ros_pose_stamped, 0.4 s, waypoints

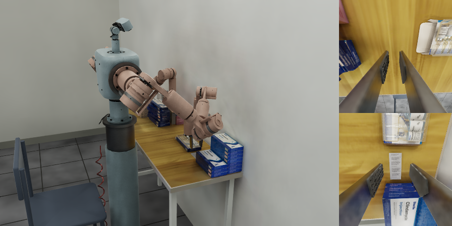R 388 -155 66, 4 11 -99, 100 -1 4, 50. L 389 185 84, 1 0 -100, -6 -100 0, 19. Camera -383 -1654 871, 35 87 -34, 93 -38 0
right_pose: {position: {x: 0.3876, y: -0.1551, z: 0.0663}, orientation: {x: -0.709, y: -0.703, z: -0.053, w: 0.025}}
right_gripper: {position: 0.0501}
left_pose: {position: {x: 0.3887, y: 0.1854, z: 0.0838}, orientation: {x: -0.999, y: 0.032, z: -0.006, w: 0.001}}
left_gripper: {position: 0.0193}

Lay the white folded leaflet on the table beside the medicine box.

right_pose: {position: {x: 0.3877, y: -0.1530, z: 0.0789}, orientation: {x: -0.708, y: -0.703, z: -0.056, w: 0.027}}
right_gripper: {position: 0.0500}
left_pose: {position: {x: 0.3887, y: 0.1853, z: 0.0837}, orientation: {x: -0.999, y: 0.032, z: -0.006, w: 0.001}}
left_gripper: {position: 0.0204}
